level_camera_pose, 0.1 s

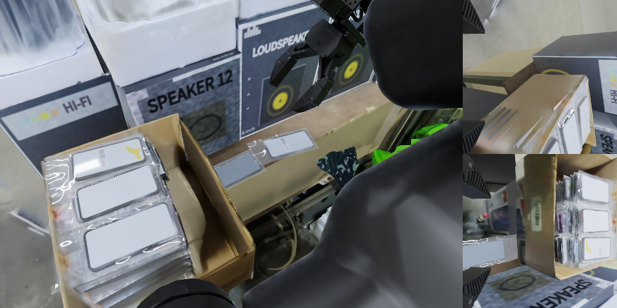R 102 442 507, -60 76 -26, -40 -1 92, 91. L -418 525 49, 2 57 82, 100 -4 1, 108. Camera 778, -2 78 62, 100 2 0
R525611377440576474460499592091 L396631262502557582600496501108

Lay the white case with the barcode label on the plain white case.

R537618388441577476462500593091
